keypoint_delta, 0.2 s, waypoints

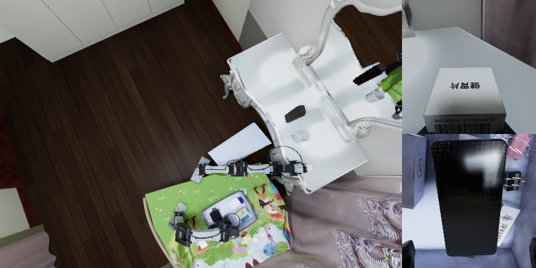R 131 1466 -376, -2 100 0, -87 -2 -49, 96. L 720 1353 9, 100 9 2, 2 0 -100, 33. Camera 1585, 0 98 18, 100 0 0

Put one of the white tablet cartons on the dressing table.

R501512500503499503496499498 L500502502502502479500502524
